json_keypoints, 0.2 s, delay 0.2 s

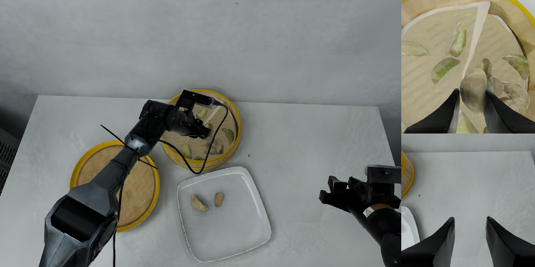R 304 -310 212, 68 -5 -74, -6 -100 1, 37. L 495 27 88, 31 -30 -90, -40 -90 17, 26. Camera 149 0 777, 43 1 -90, 2 -100 -1
{"right": {"points": [222.5, -304.2, 299.9, 305.3, -281.3, 211.3, 302.1, -338.3, 212.0]}, "left": {"points": [458.4, 63.8, 196.3, 486.1, 6.9, 91.8, 504.3, 48.1, 84.1]}}

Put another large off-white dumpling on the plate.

{"right": {"points": [222.4, -304.2, 299.9, 305.3, -280.7, 211.5, 302.0, -338.7, 212.1]}, "left": {"points": [409.1, 51.6, 235.6, 448.1, 4.0, 130.6, 464.7, 41.2, 127.8]}}
